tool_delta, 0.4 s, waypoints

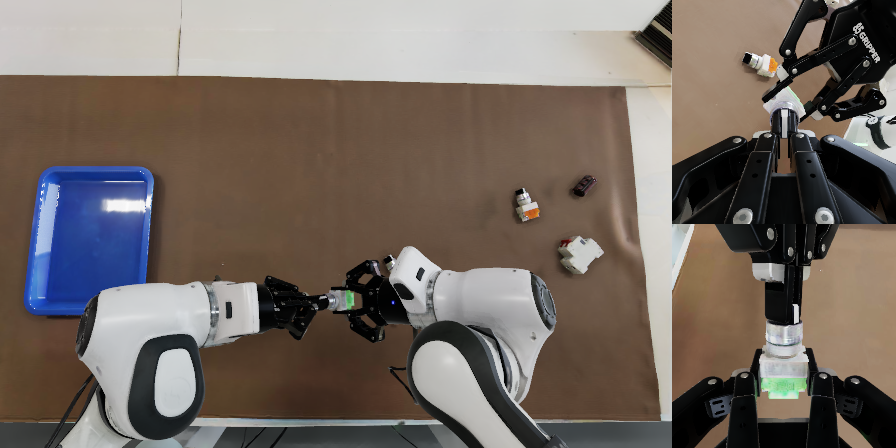R 21 697 -45, -70 71 -5, -6 0 100, 38. L -18 663 -48, 74 68 2, 54 -58 -61, 9. Camera 875, 2 99 14, 100 -2 0

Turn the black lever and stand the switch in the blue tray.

R500500500500500500462 L499500499500500407492
